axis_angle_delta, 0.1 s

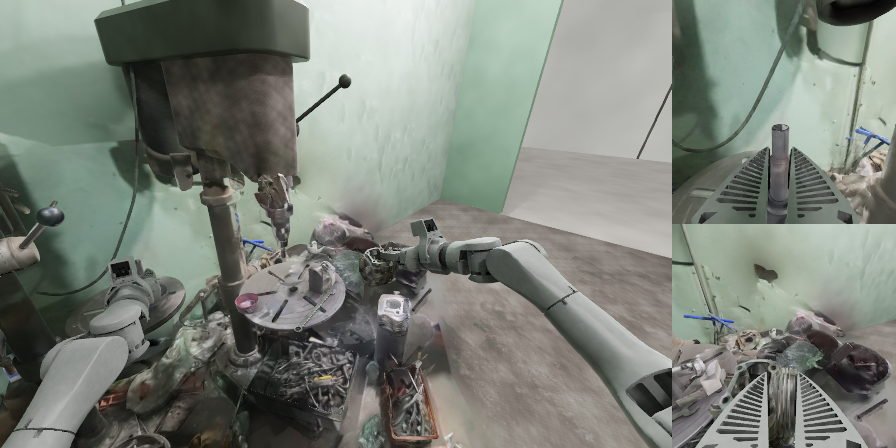R 767 -148 106, 80 39 -45, 43 -90 -2, 35. L 655 565 94, 83 51 -23, 52 -85 -1, 26. Base. Camera 29 25 545, 91 -1 -42, 0 -100 1

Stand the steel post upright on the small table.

right rotation: 0.74 0.63 0.24 0.1; gripper: 0.0
left position: -0.1 0.3 -0.6; rotation: -0.05 0.92 0.38 0.3; gripper: 0.0
base: 0.0 0.0 0.0
